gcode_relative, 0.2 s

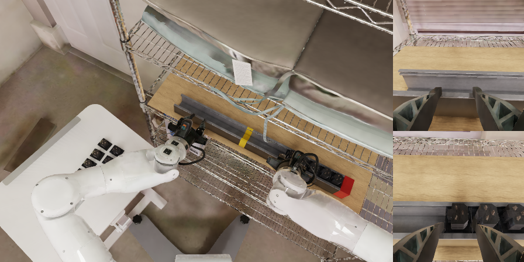R 400 -316 266, 63 -36 -69, -49 -87 0, 42. L 560 1 257, 81 -41 -42, -45 -89 1, 44. Camera 72 22 1206, 43 -2 -90, 0 -100 2

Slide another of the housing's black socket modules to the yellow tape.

T1 G91 G1 X0.8 Y0.1 Z1.1 A0.0 B0.0 C0.0 S40.2
T2 G91 G1 X8.5 Y-8.7 Z-5.9 A0.1 B-0.3 C-1.8 S44.3
